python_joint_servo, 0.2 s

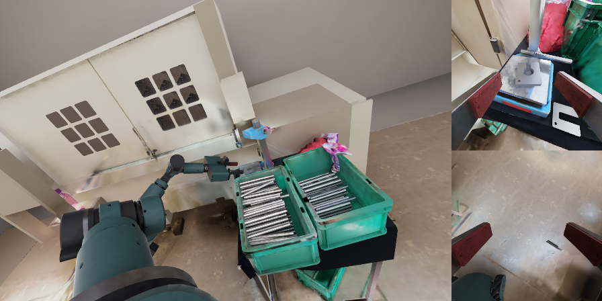R joints 118 -89 73 75 -9 -52 -158, 562 -413 -190, 50 -3 -87, -2 -100 2, 86. L joints -84 -50 48 -102 -90 54 50, 568 697 99, 83 -24 -50, -28 -96 0, 62. Base. Head 58 43. Camera 285 39 644, 32 79 -52, 78 -53 -33
right.servo_j([2.056, -1.545, 1.272, 1.313, -0.161, -0.901, -2.756])
right.gripper.move(0.086)
left.servo_j([-1.459, -0.875, 0.832, -1.780, -1.577, 0.935, 0.865])
left.gripper.move(0.062)
base.move(0.000, 0.000, 0.000)
head.move(1.014, 0.759)

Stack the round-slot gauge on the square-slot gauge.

left.servo_j([-1.460, -0.875, 0.836, -1.780, -1.574, 0.930, 0.865])
